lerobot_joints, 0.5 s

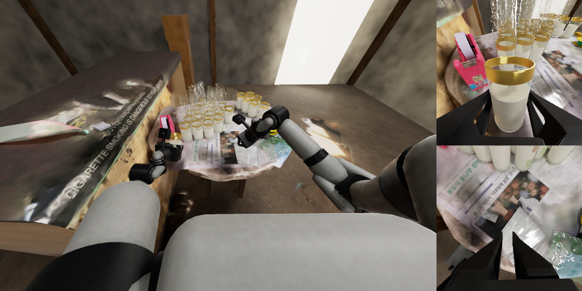R joints -20 25 -27 -118 35 81 1, 531 -48 97, 40 32 -86, 64 -77 1, 18. L joints 25 32 16 -135 25 38 -13, 531 262 81, 88 -22 -41, -23 -97 1, 58. Torso joints 534. Base. Camera 64 59 557, 70 0 -71, -1 -100 -1
{"right_j1.pos": -20.0, "right_j2.pos": 24.9, "right_j3.pos": -27.3, "right_j4.pos": -118.2, "right_j5.pos": 34.8, "right_j6.pos": 81.0, "right_j7.pos": 1.3, "right_grip.pos": 20, "left_j1.pos": 24.7, "left_j2.pos": 31.9, "left_j3.pos": 16.3, "left_j4.pos": -135.0, "left_j5.pos": 25.0, "left_j6.pos": 38.2, "left_j7.pos": -12.9, "left_grip.pos": 64, "t1.pos": 533.8, "forward.pos": 0.0, "left.pos": 0.0, "turn_left.pos": 0.0}

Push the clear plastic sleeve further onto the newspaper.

{"right_j1.pos": -12.8, "right_j2.pos": 32.0, "right_j3.pos": -19.3, "right_j4.pos": -126.7, "right_j5.pos": 41.5, "right_j6.pos": 80.0, "right_j7.pos": 5.9, "right_grip.pos": 21, "left_j1.pos": 14.0, "left_j2.pos": 34.2, "left_j3.pos": 7.7, "left_j4.pos": -139.5, "left_j5.pos": 28.0, "left_j6.pos": 66.1, "left_j7.pos": -7.7, "left_grip.pos": 52, "t1.pos": 533.8, "forward.pos": 0.0, "left.pos": 0.0, "turn_left.pos": 0.0}
